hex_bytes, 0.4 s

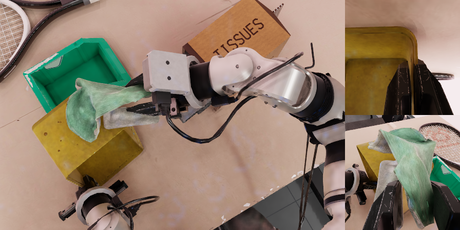R -58 602 181, -89 45 -7, -9 -4 100, 31. L -163 809 79, -38 77 52, -78 3 -62, 2. Camera 840, 0 97 25, 100 0 0

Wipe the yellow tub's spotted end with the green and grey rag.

7FC80580281780780DFFF800800800800800800FFF
